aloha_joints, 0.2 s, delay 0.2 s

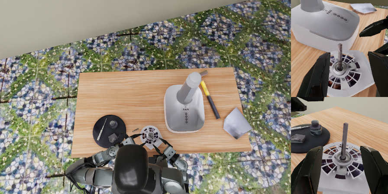R joints 30 -14 -2 -27 12 -16 51, 160 -94 173, 69 72 -13, 72 -69 0, 43. L joints -14 65 -41 -54 -43 17 3, 173 -13 210, 42 -87 -27, -90 -43 0, 44. Camera 66 -42 1169, 34 1 -94, 0 -100 -1
[-0.248, 1.138, -0.709, -0.934, -0.745, 0.289, 0.047, 0.53, 0.529, -0.245, -0.034, -0.464, 0.201, -0.287, 0.895, 0.52]

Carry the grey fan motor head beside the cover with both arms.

[-0.243, 1.135, -0.706, -0.942, -0.742, 0.289, 0.061, 0.54, 0.531, -0.250, -0.041, -0.470, 0.213, -0.278, 0.895, 0.54]
